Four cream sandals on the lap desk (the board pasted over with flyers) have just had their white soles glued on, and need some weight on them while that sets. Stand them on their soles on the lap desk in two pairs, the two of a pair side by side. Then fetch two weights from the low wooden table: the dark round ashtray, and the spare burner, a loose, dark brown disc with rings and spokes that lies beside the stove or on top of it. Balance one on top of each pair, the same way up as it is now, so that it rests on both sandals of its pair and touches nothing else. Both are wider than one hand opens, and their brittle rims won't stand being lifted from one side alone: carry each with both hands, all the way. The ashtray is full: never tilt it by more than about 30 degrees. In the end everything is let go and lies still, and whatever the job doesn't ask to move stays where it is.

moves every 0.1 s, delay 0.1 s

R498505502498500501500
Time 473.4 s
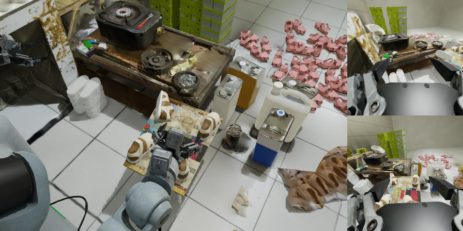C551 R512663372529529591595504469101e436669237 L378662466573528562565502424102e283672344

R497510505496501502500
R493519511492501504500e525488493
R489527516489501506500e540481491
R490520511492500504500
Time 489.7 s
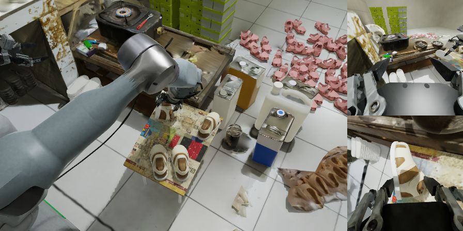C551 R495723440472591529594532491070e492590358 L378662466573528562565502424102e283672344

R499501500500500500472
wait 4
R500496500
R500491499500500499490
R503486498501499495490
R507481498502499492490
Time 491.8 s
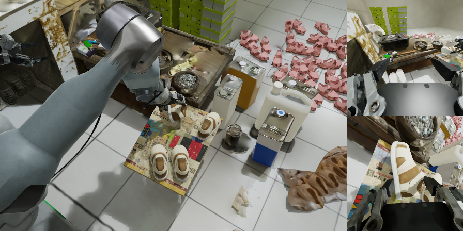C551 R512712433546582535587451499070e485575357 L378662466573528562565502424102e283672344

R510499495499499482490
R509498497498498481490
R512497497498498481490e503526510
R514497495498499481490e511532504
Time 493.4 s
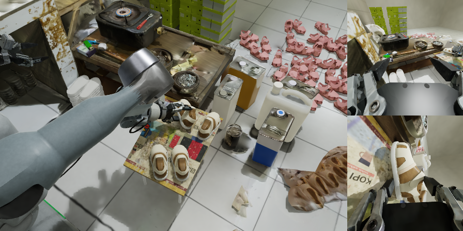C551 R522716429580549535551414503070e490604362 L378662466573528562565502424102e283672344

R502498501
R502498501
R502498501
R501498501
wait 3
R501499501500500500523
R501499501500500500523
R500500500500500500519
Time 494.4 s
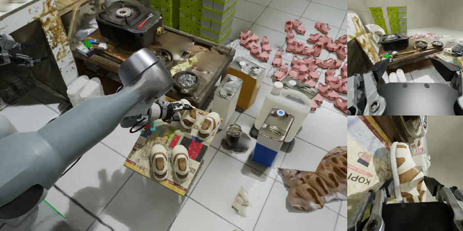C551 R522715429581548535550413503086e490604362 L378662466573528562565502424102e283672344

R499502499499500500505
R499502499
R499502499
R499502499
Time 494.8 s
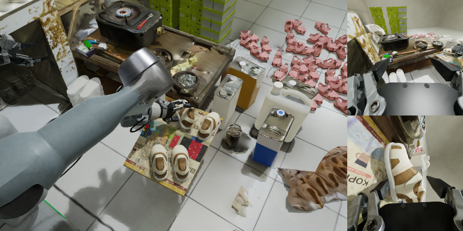C551 R522715429581548535550413503091e490604362 L378662466573528562565502424102e283672344

R497501498
R495501498
R488501497
R483500496
R479499495e502504499
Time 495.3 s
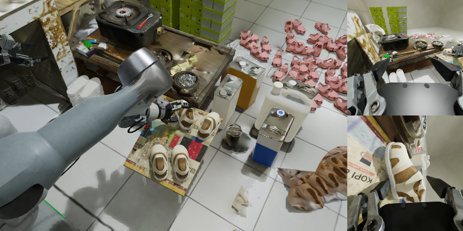C551 R519715428581548534550413503091e490604363 L378662466573528562565502424102e283672344

R479497494e502504498
R483491494
R488485495501500502500
R497481497502502505500
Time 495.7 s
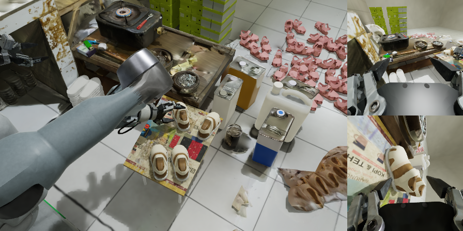C551 R512712426580548535551414503091e491602361 L378662466573528562565502424102e283672344

R503481496502504508500
R509486496503506512500
R512493494504508515500e515478476
R515496493505509516500e515480474
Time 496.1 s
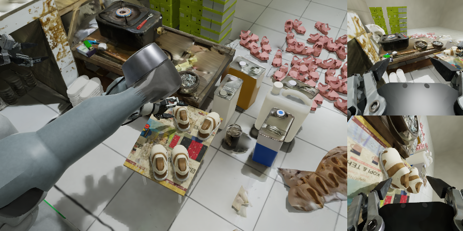C551 R515707423574560530564424495091e497594353 L378662466573528562565502424102e283672344

R515495495505509515500
R516496494505509516500
R516496495505509516500
R518495494505510516500
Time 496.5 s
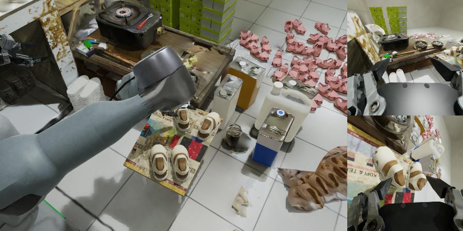C551 R521706420562575525579442480091e503589341 L378662466573528562565502424102e283672344

R516495495505509516500
R518495495504509516500
R519495494504510516500e506491477
R520494495504510515500e504490480
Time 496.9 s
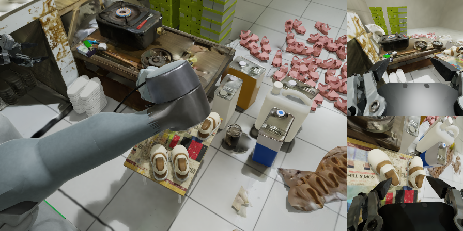C551 R527706418544587523587465466091e508587329 L378662466573528562565502424102e283672344

R522494493503510514500
R520496493503510514500
R517496496503508512500
R513496498503506509500e499492496
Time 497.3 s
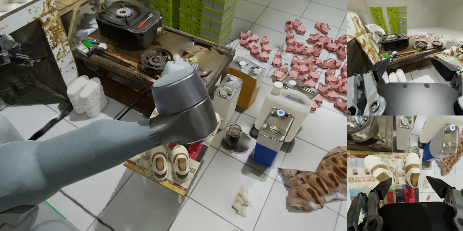C551 R534704415529593522587484454091e510585323 L378662466573528562565502424102e283672344

R508498498502504505500e495487503
R508498497500503503500
R506499497501503505500
R508498498501503506500
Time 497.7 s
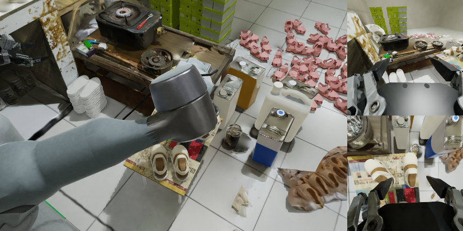C551 R536704415522595522586492450091e509582322 L378662466573528562565502424102e283672344

R508499497501504506500e497493503
R507499499502504505500e495490506
R509498497501503504500
R505499498
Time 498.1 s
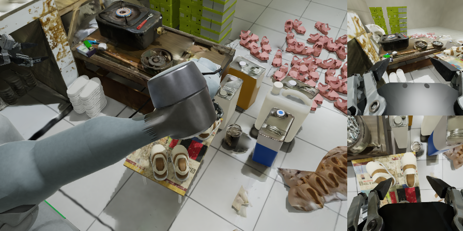C551 R539703414515596523584500445091e509581322 L378662466573528562565502424102e283672344

R502499500
hold
hold
R501507501
R501514502500499500500
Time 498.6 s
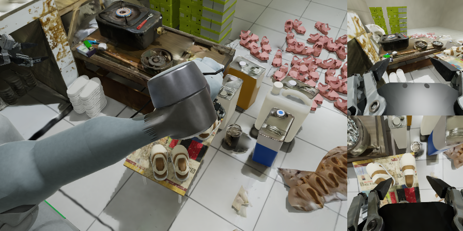C551 R540704414515596523583501445091e508582323 L378662466573528562565502424102e283672344

R503525505
R504529506500498500500e496511522
R504524505e495507521
R506519502
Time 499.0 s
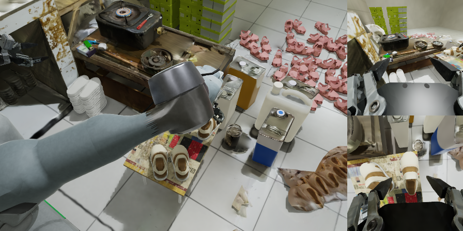C551 R540714416514596524585501447091e508586329 L378662466573528562565502424102e283672344

R505517503
R503516502
R503512503e495503514
R502509503e494501514
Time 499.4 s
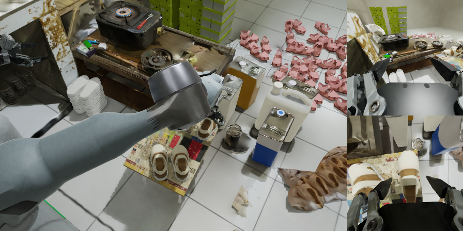C551 R541720417514596524584501446091e507589333 L378662466573528562565502424102e283672344

R502506501
R502506501
R501508502
R501508502
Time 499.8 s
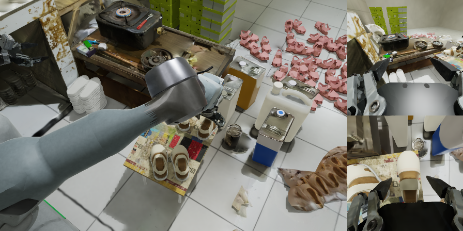C551 R542722418515596523585500447091e506590336 L378662466573528562565502424102e283672344

R501506502e496501509
R500503502500500500460e496499508
R501501500499499499460
R501499500500500500461
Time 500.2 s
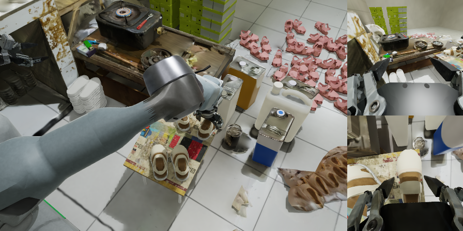C551 R543724418515596523585500447063e505590338 L378662466573528562565502424102e283672344

R499500501500500500479
R499500501500500500479
R499500500500500500479
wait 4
R499494500
R498489500
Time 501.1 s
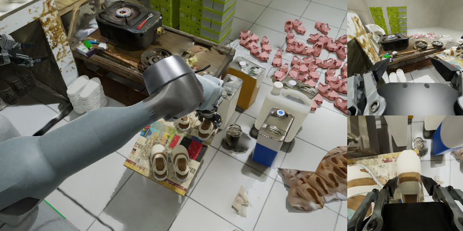C551 R542724418514596523585500447063e505589338 L378662466573528562565502424102e283672344

R492479498500496500490
R486472495501493500490
R473468491501489500490
R463467488501486500490e493462481
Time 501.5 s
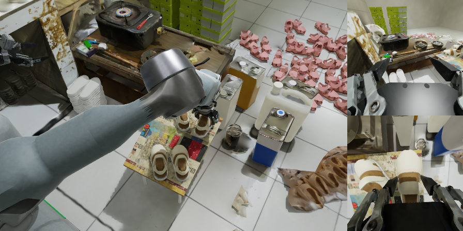C551 R536714416513596524589500455063e504580333 L378662466573528562565502424102e283672344

R455468487500484500490e490461481
R454468484500483499490
R452469485501483500490
R453469484500483501490
